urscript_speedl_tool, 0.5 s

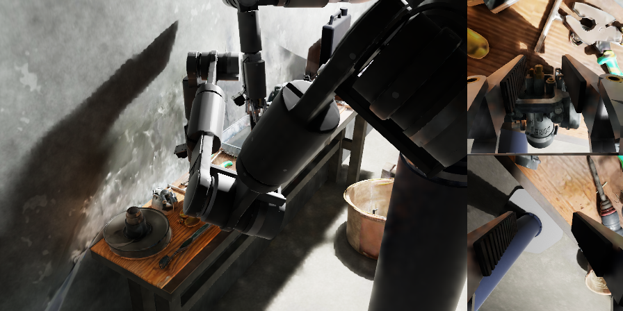R 57 649 1050, 9 96 -25, -18 27 95, 56. L -80 741 998, 0 99 15, 11 -15 98, 37. Camera 774, 0 55 84, 100 0 0

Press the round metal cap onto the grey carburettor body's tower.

speedl(in_tool([0.000, 0.000, 0.000, 0.00, 0.00, 0.00]), a=5) # right
rq_move(57) # right
speedl(in_tool([0.000, 0.004, 0.001, 0.00, 0.02, 0.00]), a=5) # left
rq_move(72) # left
